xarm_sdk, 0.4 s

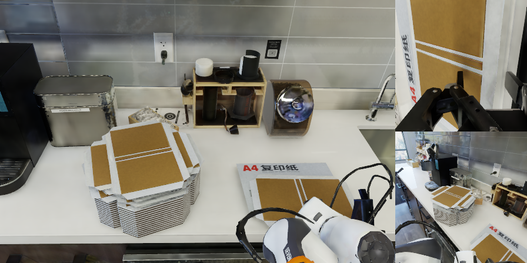R 457 -500 38, 71 3 -71, -71 -2 -71, 55. Camera -106 -212 777, 79 1 -62, 3 -100 2
arm.set_servo_cartesian([456.8, -500.3, 38.5, -134.9, 0.1, -87.9])
arm.set_gripper_position(537)

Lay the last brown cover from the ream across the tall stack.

arm.set_servo_cartesian([456.9, -501.7, 38.3, -134.8, 0.1, -87.9])
arm.set_gripper_position(497)
